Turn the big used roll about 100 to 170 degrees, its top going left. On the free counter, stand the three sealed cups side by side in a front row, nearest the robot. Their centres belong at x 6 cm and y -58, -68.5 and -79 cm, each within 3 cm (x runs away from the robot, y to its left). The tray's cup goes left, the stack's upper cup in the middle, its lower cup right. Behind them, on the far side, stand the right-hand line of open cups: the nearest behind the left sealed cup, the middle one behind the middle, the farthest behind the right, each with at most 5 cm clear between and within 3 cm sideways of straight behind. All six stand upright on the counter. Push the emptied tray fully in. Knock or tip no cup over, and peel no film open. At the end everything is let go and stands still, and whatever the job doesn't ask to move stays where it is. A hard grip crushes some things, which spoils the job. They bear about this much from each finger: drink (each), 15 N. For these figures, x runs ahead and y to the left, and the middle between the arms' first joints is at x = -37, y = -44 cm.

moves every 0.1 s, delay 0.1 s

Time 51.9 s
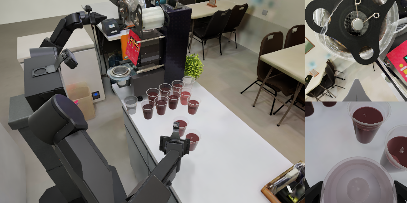C542 R522694392512566574599498485086e484642290 L426599547594501533526561425000e324644506

R497518497498501502500
R497515498498501502500
R497512499
R497512499
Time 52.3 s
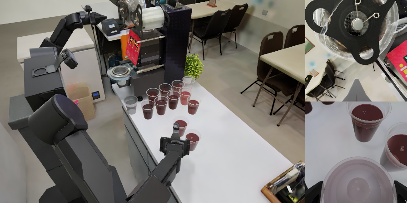C542 R522696392513566574599498485086e484642290 L426599547594501533526561425000e324644506

R497512499
R497512499
R498509499
R499505498
R499505498
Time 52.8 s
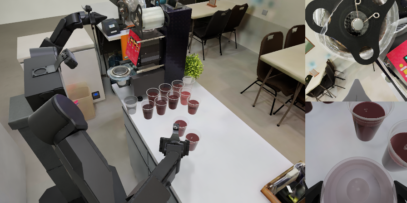C542 R521697392512566574599499485086e484643290 L426599547594501533526561425000e324644506

R499505498
R499504498
R499504498
R499503498
R499503498
R499503498
R499503498
R499503498
R499503499
R499503499
R499503499
R499503499
R499503499500500501514 L500500500500500500540
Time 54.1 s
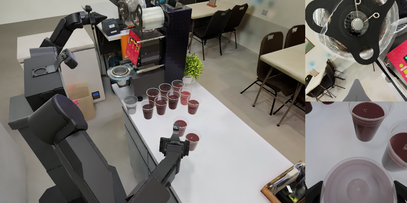C542 R521697392512566574599499485086e483644290 L426599547594501533526561425000e324644506

R499502499500500501514 L500499500500500500540
R501482500501500500509 L501510496497502502540
R503459504502500498500 L501520491494504504540
R508451513503499496500 L501531488491505506540
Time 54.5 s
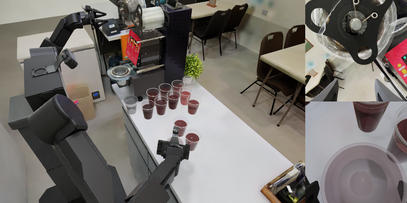C542 R519700390509570571598504483099e483643290 L426602546595503531523559422060e324645505

R516445521504499494500 L502536486490506507540
R516454522505500495500 L502526488494505505524
R512470532505498496500 L502524488495504505510
R511482539504498498500 L502527485493505506500
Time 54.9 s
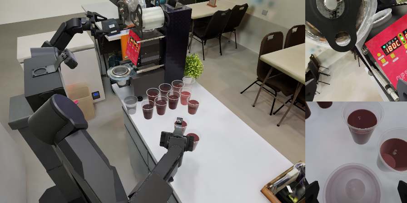C542 R523690395511570570598501483099e486643293 L426612542596513524514551415098e322647503

R518483542505500498500 L503530484492506506500
R522488536503501498500 L503530485492506506500
R523489534502502497500 L502530485492506506500
R523487536502502497500 L502530487493505506500
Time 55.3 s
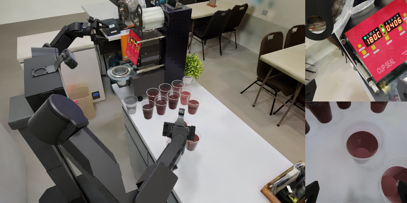C542 R529689410513569572598501481099e492649305 L427623537596522514504543410098e321648501

R520486537503500498500 L502531487492505506500
R522487537503501498500e514508536 L501531486491506506500
R523488534502502498500e512507535 L501531488492505506500
R521486537503501498500 L500531490492504506500
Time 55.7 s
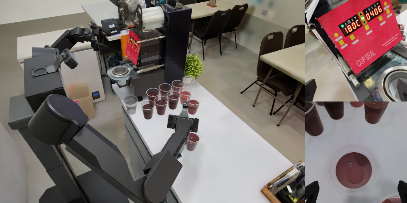C542 R534691423512569571598502481099e497652318 L428633531595530504494534406098e320649500

R526481537503502497500 L500531490491504506500
R526481535503502497500 L500531491491504506500
R523486535502501498500 L500532491491504507500
R522489534 L499532491491504507500
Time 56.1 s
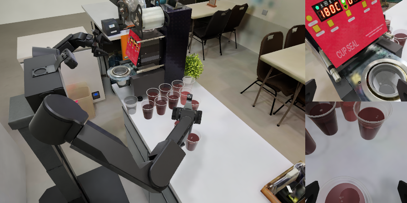C542 R541690436514568572598502479099e500654332 L429643526593536494485523404098e319649499

R523487535502502498500 L499531491491504506500
R523485535502502497500 L499530491491504506500
R521486532 L499529491492504506500
R519486528 L499526493493503506500
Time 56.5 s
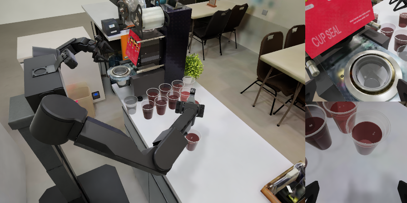C542 R547691449515568572597501478099e503652345 L429654521589542484477512404098e319648500

R518485522 L499521495494502505500
R516485517501502498500 L499517496495502504500
R514485515 L499514497496502503500
R511483515502500498500 L498512499497501503500
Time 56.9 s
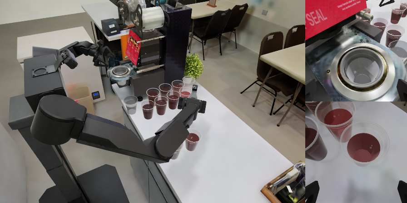C542 R550692455516569571597502476099e505650354 L429660519587545478473506404098e319648500

R511482513502500498500 L499510500497500502500
R511482512502500497500 L499508499497501502500
R510483511502500497500 L499508499497501502500
R509483511502500498500 L499508500
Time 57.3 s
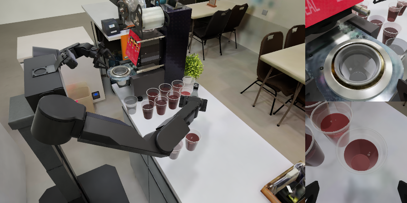C542 R552692458517569571597502476099e505648358 L429663518586546476472502404098e320648500

R509482512502500498500 L499507499498501502500
R509481510502500497500 L499505500
R507481507503500497500 L500504502
R506482505503500497500 L500502502
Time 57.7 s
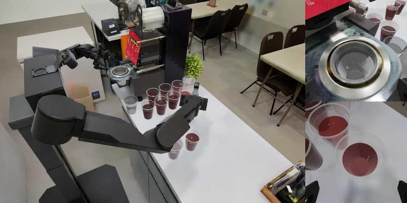C542 R553692460517569571597502475099e505647361 L429664517585546474471500404098e320648500

R505482504502500498500 L499501502
R505483504 L499501502
R504482505503499498500 L500500502
R505484504502500498500 L500500502
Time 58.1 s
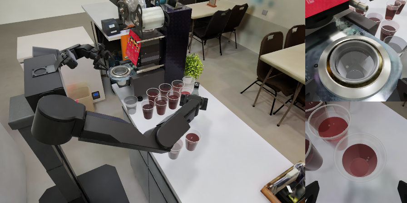C542 R554690460518568571597501475099e505646361 L429665517585546474471500404098e320648501

R503489502
R500495501
R499497501
R499498501
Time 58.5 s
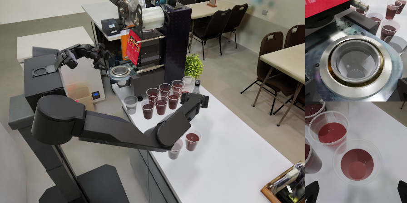C542 R554688461518568571597500475099e506645361 L429665518585547474471500404098e320648501

R500498500
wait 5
R502507509 L507501498
R503514518 L514502496
R504519520 L523500493
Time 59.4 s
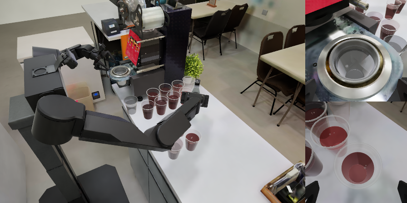C542 R555688464519565573597499476099e505645364 L431666517584547473471498404098e322648502

R501522517 L528498491
R504517505498501501500 L519497491
R506513499497502501500 L517496489502502498500
R505511499498502500500 L519498490
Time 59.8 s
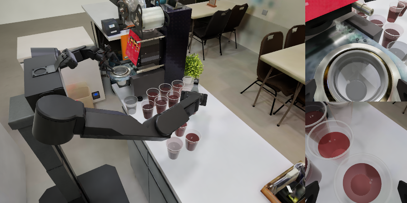C542 R556692469518566573597500476099e504642373 L439667516584548475472498404098e327650505

R501509504 L519496487501502498500
R498510507 L514499489501502498500
R500510507 L511503490
R502509504 L509503492
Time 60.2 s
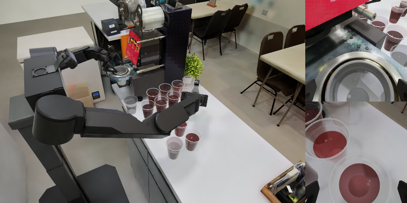C542 R556694471518565574597500476099e504641376 L444668514584548474471499404098e330651507

R502509503 L506503495
R502511502 L504503497
R501510502 L503502498
R501510503 L503503499
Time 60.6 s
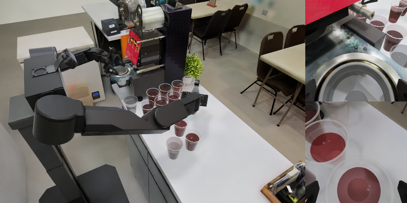C542 R557695472518566573597500476099e503639381 L445670513584547474471499404098e332653506

R501510504 L502504499
R502510503497501501500 L502504499
R501508500497501501500 L502502499
R502507496497502501500 L502502500
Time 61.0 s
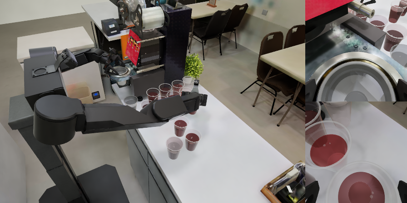C542 R556696475517566573597500477099e502636386 L445670513584547474471500404098e332654506

R501507496 L502502500
R501507496 L502502500
R502507495e499502500 L502501500
R499503500
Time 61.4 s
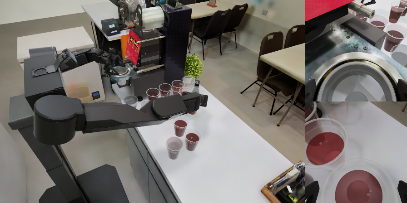C542 R558698472519568571597498476099e501635387 L445670513585546474471500404098e332654506

R496499505503501502500
R497503502
R497501501e500500500
R498502499
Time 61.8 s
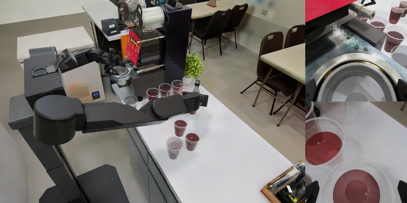C542 R557696475518565573597502474099e501635387 L446670513585546474471500404098e332655506

R500505496497498498500
R502502496
R505503494
R502501498
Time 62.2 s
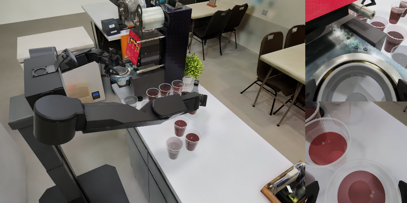C542 R557698474518567572597500477099e501635388 L446670513585546474471500404098e332655506

hold
hold
R501501498
hold
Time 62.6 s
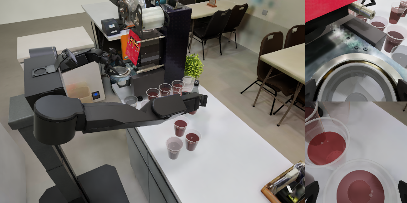C542 R557698474518567572597500476099e501635388 L446670513585546474471500404098e332655506

hold
L500502499
L500504499
L500503499
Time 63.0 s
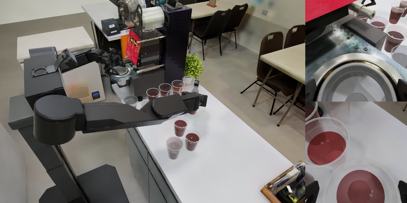C542 R557698474518567572597500476099e501635388 L446670513585546474471500404098e332655505

L499503500
L499503500
L499503500
L499503500
L499503500
L499503500
L499503500
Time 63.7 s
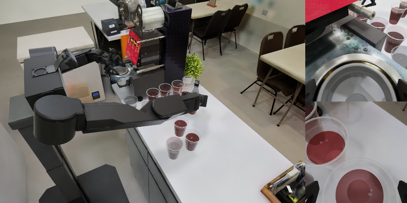C542 R557698474518567572597500476099e501635388 L446670513585545474471500404098e332655505

L500502500
L500502500
L500502500
L499503500
L499503500
L500502500
L500502500
L500502500
R500500501500500500495 L500503500500500501495
R500500501500500500495 L499503500500500501495
R499502500499500500495 L499503500500500501495
R498501502499500500495 L500502501500500501495
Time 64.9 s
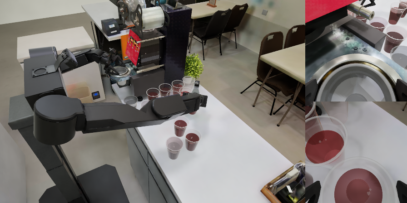C542 R557698473518567572597500476094e501635388 L446670513585545474470500405095e332655505

R498500503500499500495 L500502501500499501495
R498499503501499500495 L499503501500499501495
R500500502499501500495e500502499 L499502500500500501495
R497496505500499499495e501502498 L499503500500500501495
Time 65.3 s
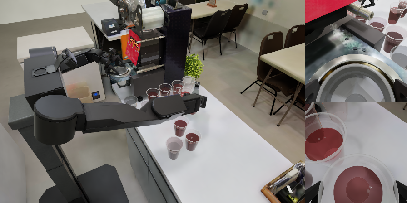C542 R558699472518569570597498476087e501635388 L446670512585545473470500405089e332655505

R496496506503500501500 L499503500500500501495
R496502501498496497500 L499503501500500501495
R503500498501501500508 L499503501500500501495
R503499496 L499497501500499501508
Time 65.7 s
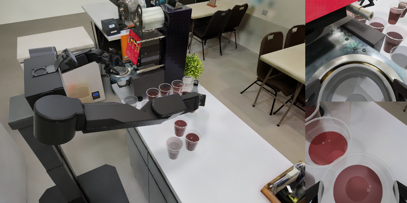C542 R556698474517568572597499477087e501635387 L446670512585545473470500405087e332655505

R501494498 L499491501
R499488501 L499480500
R499489502 L499471500
R499487502 L500458499502502498500
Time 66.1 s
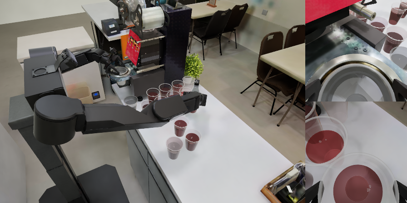C542 R557696473518568571597499476087e502636384 L446669513584548474473496404087e332653506

R499485501 L500449497503502497500
R500485500 L502449498505502496500
R500486500 L502449495505503495500
R499488500 L502453495503502496500
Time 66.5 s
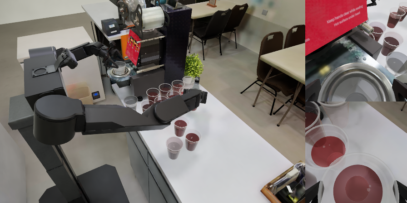C542 R557691473519568571597498476087e504636381 L445657514583549474473495404087e332646510

R499488501 L502456495504502496500
R500490500 L502460495504503495500
R500494499 L501469494503503495500
R501496499 L501473495503502496500
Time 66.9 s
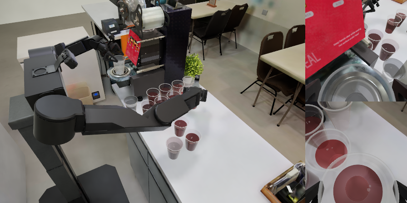C542 R557689474518568571597498476087e504636380 L445648514584548474472497404087e332641512

R501497499 L501473493503502497500
R501497499 L501471493503502496500
R501498499 L501472493503502496500
R501498499 L500475494503502497500
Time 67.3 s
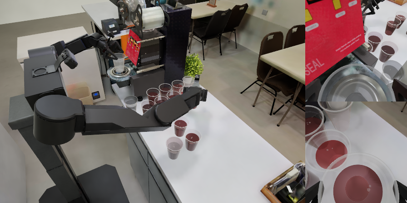C542 R557688474518568571597499476087e504636380 L446645514584549475473496404087e332639513

R501498498 L500474493503503496500
R501498499 L501474493503502496500
L501475494503502496500
L500478493503503496500
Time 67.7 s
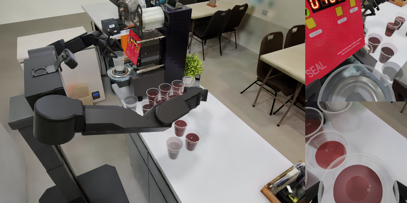C542 R557688473518567572597499476087e504636379 L446642515584548475473496404087e332638514

L500481493503502497500
L500483494502502497500
L500482493503502496500
L501483494503502496500
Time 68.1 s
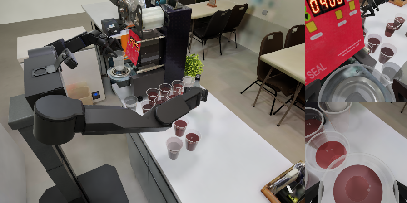C542 R557688473518567572597499476087e504636379 L446642514584548474473496404087e332637514

L500483493503502496500
L500488496502501498500
L500493497
L500496499
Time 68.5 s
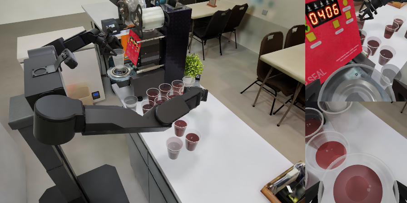C542 R557688473518567572597499476087e505636379 L446638513584547474471500404087e332636514

L500498499
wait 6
R502500489 L506501486
R504501478 L512501472
R506501478 L509502471501503500500
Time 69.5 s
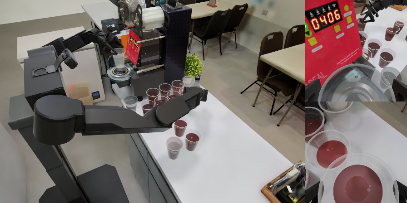C542 R556688471517567572597499477087e505637376 L448636510585546476473499404087e333636515

R510500474 L509504469500503500500
R508495474 L513505470
R508493471 L514504459
R507496479 L508504470500503500500
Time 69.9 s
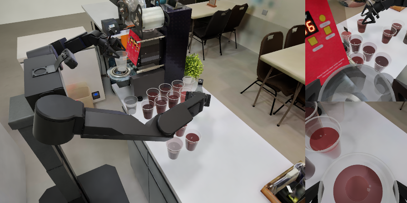C542 R560689461518568571597499476087e507639368 L453637498585547476473500404087e337637517

R508497479 L509505472
R507496478 L513508471
R512495470 L515508459499503499500
R513497475 L509506470499503499500
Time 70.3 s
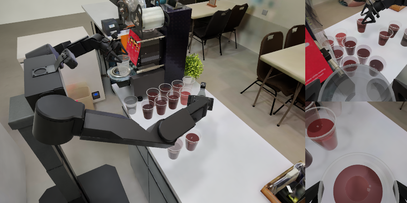C542 R563688453518568572597499477087e508640361 L457639488585547477473500404087e344643518

R510498475 L510512477
R504497476 L515522480500498500500
R505498469 L518528471
R507498475 L510517474497503500500
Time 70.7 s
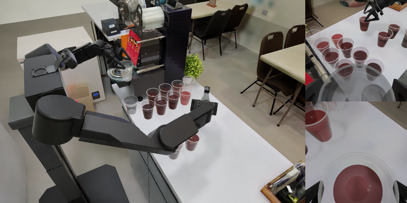C542 R565689444518568572597500476087e508640353 L462645481586547479475501403087e352651517

R506497475 L509517481498500500500
R501495476 L514523484500497500500
R502495469 L516531473497500501500
R506497474e497506480 L511521478497501501500
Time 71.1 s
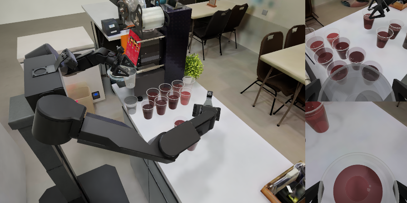C542 R566689435518568572597500476087e508641346 L467653475587546481477502403087e359659513

R507497476e497504484 L512519481
R507496477 L518522479499498501500
R510497468 L523524470497499501500
R512498471 L516516478497501501500
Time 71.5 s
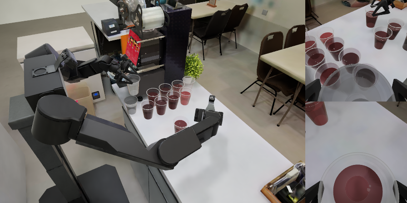C542 R568688427517567572598499478087e507641340 L472659466587546482479502402087e367667509

R513499472 L517510482
R511499473 L523507481
R517499465 L529507469
R517501468498504500500 L519507476
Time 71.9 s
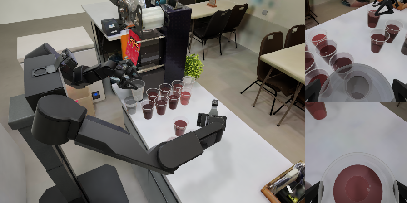C542 R569689419515566573598501479087e507640336 L480660459587545482479501402087e377674504

R515498467498504500500 L518507480
R510494469 L523507479
R511493463 L529505468
R511495471499502498500 L519504474
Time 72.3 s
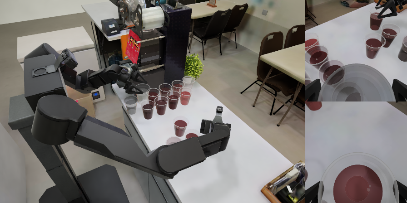C542 R572690409515568572598501478087e507639331 L487661451587545482479501402087e388678498

R507496471 L517507478
R501497471 L522510477
R500497463 L528510467
R500498473 L518507473
